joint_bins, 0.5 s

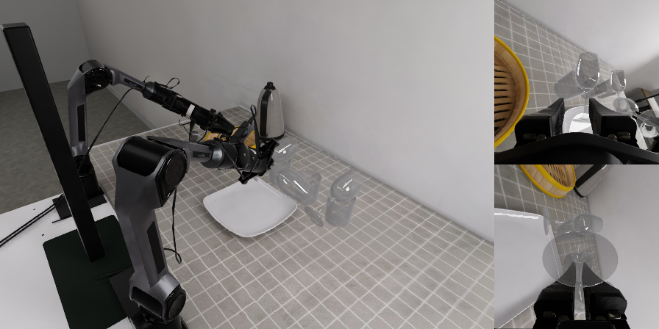R joints 22 89 -55 -20 4 -45, 419 -126 179, 77 31 -56, 62 -20 76, 8. L joints -4 104 -64 86 -42 65, 457 128 171, 60 -70 -39, -25 -62 74, 31. Camera -98 -715 684, 50 67 -54, 80 -60 1

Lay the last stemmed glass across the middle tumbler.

130 138 108 112 157 71 5 128 128 128 128 128 128 81
